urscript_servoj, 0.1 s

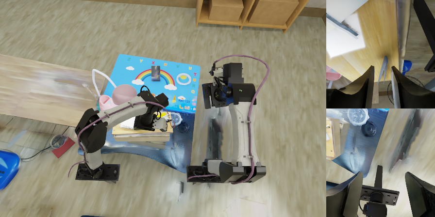R joints 1 75 94 -79 -6 -9, 256 -259 383, 49 11 -86, 20 -98 -2, 66. L joints -49 106 85 -78 -3 47, 208 85 210, -6 15 -99, -99 10 8, 25. Camera -145 -34 1086, 47 -1 -89, 2 -100 2
servoj([0.0171, 1.3134, 1.6352, -1.3754, -0.1095, -0.1497]) # right
rq_move(62) # right
servoj([-0.8566, 1.8435, 1.4811, -1.3637, -0.0475, 0.8143]) # left
rq_move(181) # left

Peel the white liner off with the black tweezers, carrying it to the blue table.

servoj([0.1681, 1.2304, 1.5144, -1.2330, -0.1404, -0.0947]) # right
rq_move(92) # right
servoj([-0.9225, 1.6545, 1.3813, -1.3267, -0.0780, 0.7649]) # left
rq_move(193) # left
